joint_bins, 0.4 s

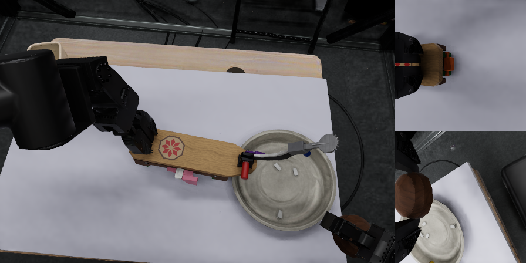R joints -129 -112 137 -163 35 -10 85, 242 -251 157, 32 0 -95, 40 91 14, 72. L joints -106 55 -109 -119 -139 -45 50, 411 146 122, -4 -31 -95, 99 -13 0, 4. Camera 155 21 759, 41 3 -91, 7 -100 0

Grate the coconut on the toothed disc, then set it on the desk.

158 117 135 132 197 74 86 93 128 128 128 128 128 128 128 16
